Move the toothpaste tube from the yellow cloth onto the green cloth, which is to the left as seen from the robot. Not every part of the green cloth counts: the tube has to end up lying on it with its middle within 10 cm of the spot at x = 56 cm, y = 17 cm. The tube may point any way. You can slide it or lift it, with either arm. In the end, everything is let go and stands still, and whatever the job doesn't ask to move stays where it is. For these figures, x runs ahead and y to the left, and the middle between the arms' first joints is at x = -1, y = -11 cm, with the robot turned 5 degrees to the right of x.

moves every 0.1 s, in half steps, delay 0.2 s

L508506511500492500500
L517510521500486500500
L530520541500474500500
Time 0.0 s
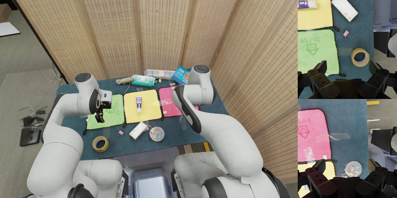C557 R548716372500600499505499400085e555629255 L424716362501600497506497400085e429630246

L546528555500466500500
L557536569498458500500
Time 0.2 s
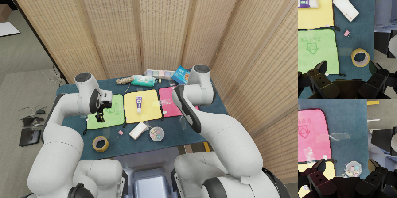C557 R548716372500600499505499400085e555629255 L425716363501600498510498400085e429630247

L561542578498452500500
L547534564496462499500
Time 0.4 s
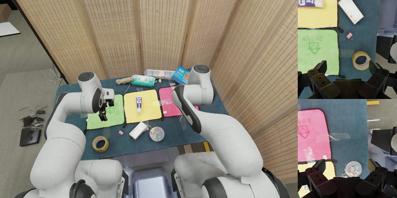C557 R548716372500600499505499400085e555629255 L428718367501600499518499402085e429628250

L547536566496460499500
L546536569498456500500
